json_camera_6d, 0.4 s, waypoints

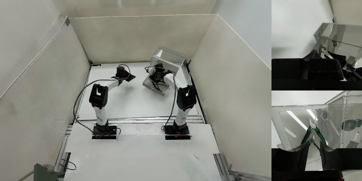R 195 -101 1029, -22 -3 98, 61 -78 12, 32. L -19 -138 1044, 54 -31 78, 44 -69 -58, 0. Camera 954, -2 -52 -85
{"right": {"position": [0.195, -0.101, 1.029], "rotation": [-0.759, -0.624, -0.188, 0.613, -0.781, 0.118], "gripper": 0.032}, "left": {"position": [-0.019, -0.138, 1.044], "rotation": [-0.713, -0.660, 0.237, 0.443, -0.685, -0.578], "gripper": 0.000}}

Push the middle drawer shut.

{"right": {"position": [0.201, -0.097, 0.963], "rotation": [-0.705, -0.685, -0.185, 0.673, -0.728, 0.132], "gripper": 0.034}, "left": {"position": [-0.001, -0.099, 1.022], "rotation": [-0.788, -0.604, 0.120, 0.447, -0.696, -0.562], "gripper": 0.000}}
